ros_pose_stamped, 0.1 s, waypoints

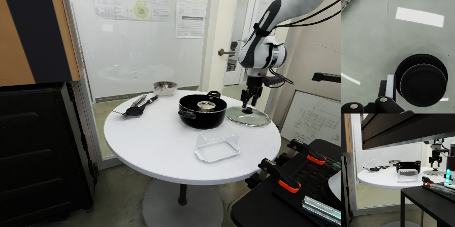R 489 -258 69, -2 1 -100, 2 100 1, 76. Camera 44 552 423, 74 -50 -44, -55 -83 2
pose: {position: {x: 0.4890, y: -0.2584, z: 0.0688}, orientation: {x: -0.010, y: -1.000, z: -0.004, w: 0.012}}
gripper: {position: 0.0756}

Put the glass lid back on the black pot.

pose: {position: {x: 0.4992, y: -0.2657, z: 0.0502}, orientation: {x: 0.001, y: -1.000, z: -0.001, w: 0.002}}
